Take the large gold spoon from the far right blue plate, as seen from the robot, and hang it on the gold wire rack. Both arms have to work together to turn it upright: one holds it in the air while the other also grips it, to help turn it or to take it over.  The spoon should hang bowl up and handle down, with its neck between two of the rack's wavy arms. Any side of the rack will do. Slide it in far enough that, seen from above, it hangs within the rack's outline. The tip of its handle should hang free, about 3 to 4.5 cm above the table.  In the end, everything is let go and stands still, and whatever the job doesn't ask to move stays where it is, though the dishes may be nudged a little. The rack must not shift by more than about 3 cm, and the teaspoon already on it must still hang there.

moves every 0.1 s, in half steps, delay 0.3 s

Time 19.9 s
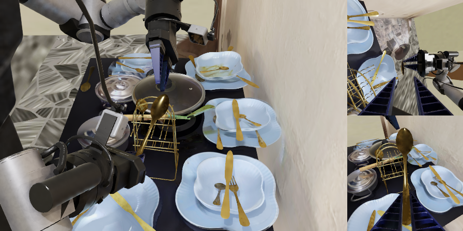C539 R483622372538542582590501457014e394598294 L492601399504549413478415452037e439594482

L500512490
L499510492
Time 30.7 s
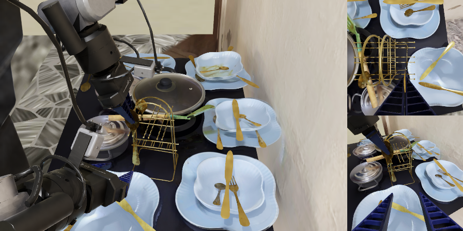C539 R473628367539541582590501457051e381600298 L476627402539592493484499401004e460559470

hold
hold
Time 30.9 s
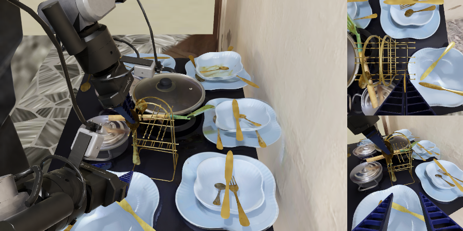C539 R473628367539541582590501457051e381600298 L476627402539592493484500401004e460559470

L502500500500500500518
L502500500500500500518
L502500500500500500513
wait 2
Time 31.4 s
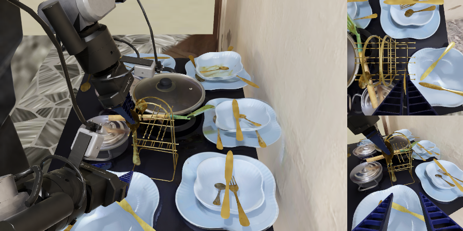C539 R473628367539541582590501457051e381600298 L476627402539592493484499401013e460559470

hold
hold
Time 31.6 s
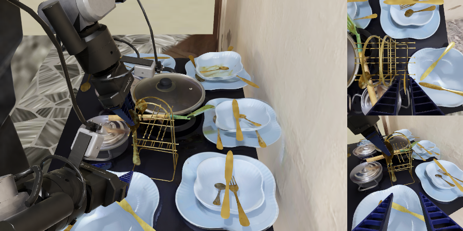C539 R473628367539541582590501457051e381600298 L476627402539592493484499401020e460559470

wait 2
L500470500500502500500
L500442500500506500500
L504424499498510498500
L504426503498512498500e498434514
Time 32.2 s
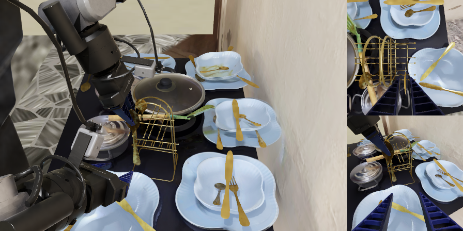C539 R473628367539541582590501457051e381600298 L476626403539592494484500401020e460558470

L514438527498516498500e485438544
L522452550500522498500
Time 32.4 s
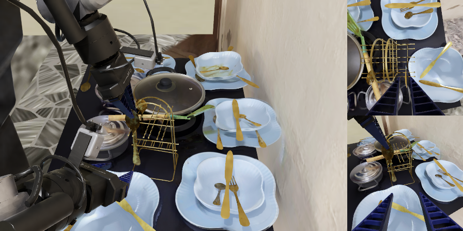C539 R473628367539541582590501457051e381600298 L476620403538592493482500402020e460554471

L522466560500522500500
L519476558498520500500
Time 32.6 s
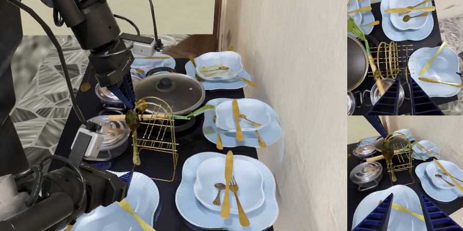C539 R473628367539541582590501457051e381600298 L477613404538592490477499403020e459548475

L516484551500516500500
L509492530500510500500
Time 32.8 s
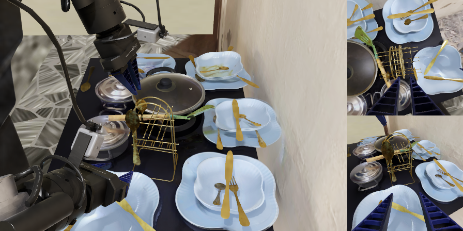C539 R473628367539541582590501457051e381600298 L479608410538592487468500405020e456544482

L508492524498508500500
L508490526500510500500
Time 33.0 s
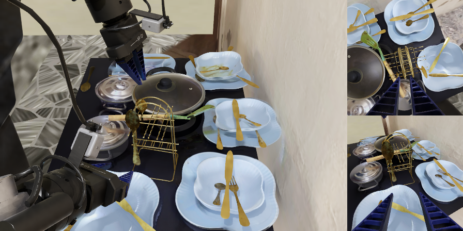C539 R473628367539541582590501457051e381600298 L482606416537592485461500408020e452543489

L508490526500508500500
L507494519498506502500
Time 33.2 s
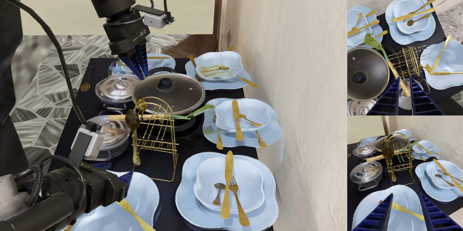C539 R473628367539541582590501457051e381600298 L483605419536592483458500409020e449542493

L505496517500504502500
L504496515500504500500
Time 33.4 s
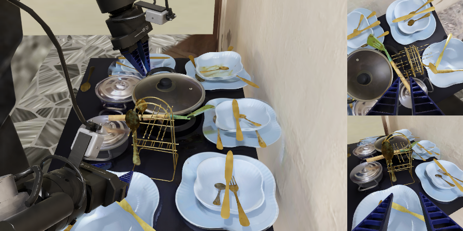C539 R473628367539541582590501457051e381600298 L484604422536592482454500411020e447542496

L504496513
L504496513500504500500
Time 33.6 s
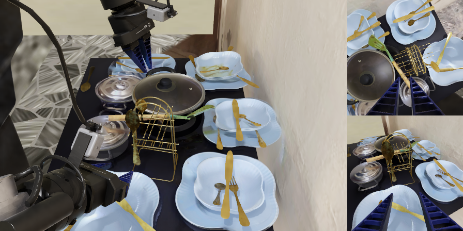C539 R473628367539541582590501457051e381600298 L484603424535592481452500412020e445541498

L504496511500506502500
L505496509
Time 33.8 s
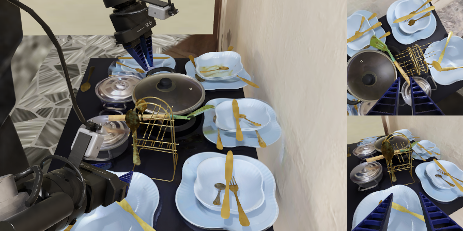C539 R473628367539541582590501457051e381600298 L485603425535592480451500413020e444541499

L501500504
hold
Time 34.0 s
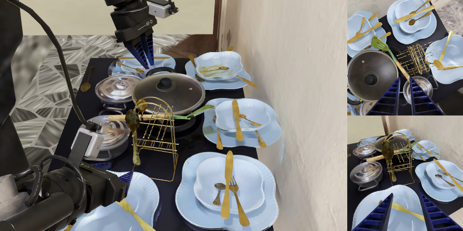C539 R473628367539541582590501457051e381600298 L485602427535592480449500414020e443541500

hold
hold
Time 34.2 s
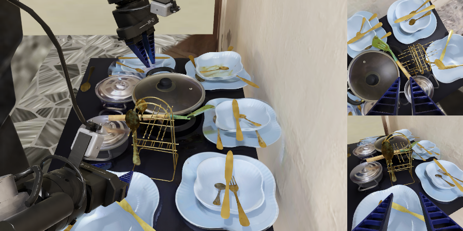C539 R473628367539541582590501457051e381600298 L486602427534592479449500414020e443541501

hold
hold
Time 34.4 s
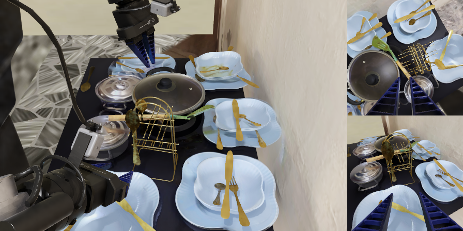C539 R473628367539541582590501457051e381600298 L486602427534592479449500414020e443541501

hold
hold
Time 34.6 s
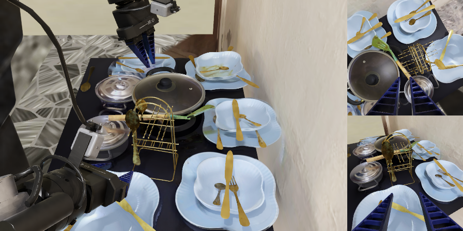C539 R473628367539541582590501457051e381600298 L486602427534592479449500414020e443541501

hold
hold
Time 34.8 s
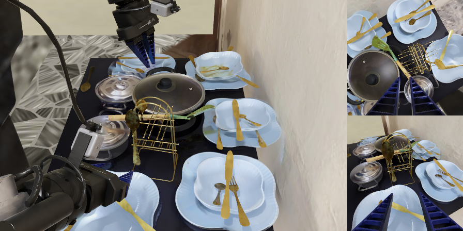C539 R473628367539541582590501457051e381600298 L486602427534592479449500414020e443541501

hold
hold
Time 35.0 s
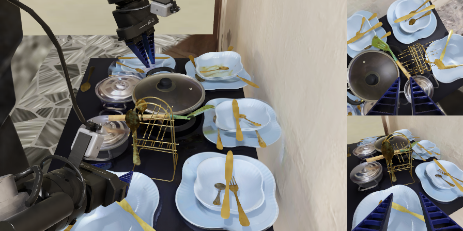C539 R473628367539541582590501457051e381600298 L486602427534592479449500414020e443541501

hold
hold
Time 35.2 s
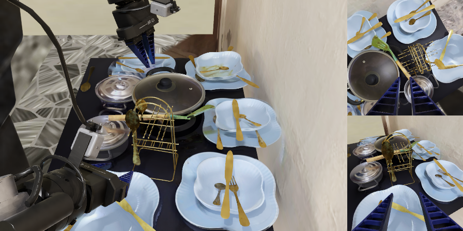C539 R473628367539541582590501457051e381600298 L486602427534592479449500414020e443541501

hold
hold
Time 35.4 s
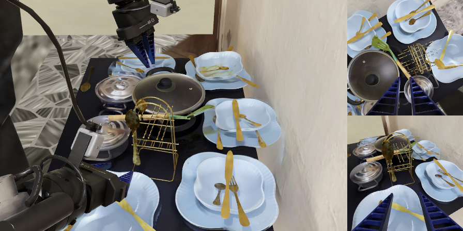C539 R473628367539541582590501457051e381600298 L486602427534592479449500414020e443541501

done
